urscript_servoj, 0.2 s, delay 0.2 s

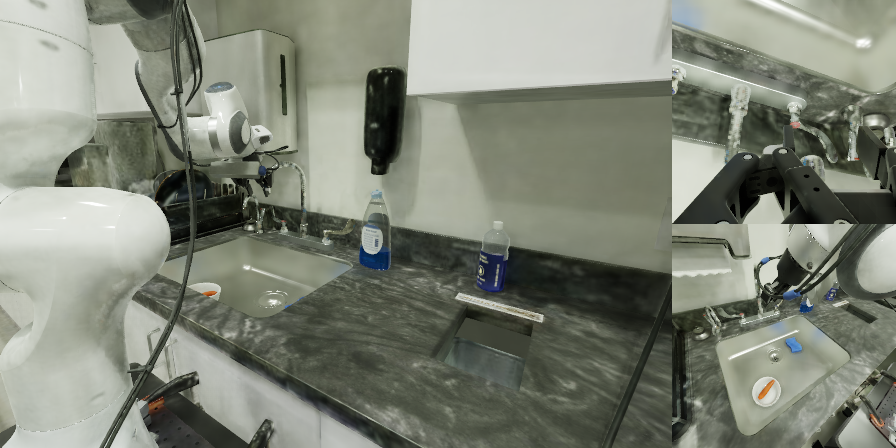R joints 35 10 -7 -121 -6 166 10, 616 333 208, 51 22 -83, -39 92 0, 50. Camera -100 -441 395, 80 54 -27, 56 -83 0
servoj([0.6080, 0.1827, -0.1141, -2.1205, -0.1018, 2.8909, 0.1784])
rq_move(108)

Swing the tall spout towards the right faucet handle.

servoj([0.5953, 0.3426, -0.1118, -1.9074, -0.0887, 2.8600, 0.1806])
rq_move(109)
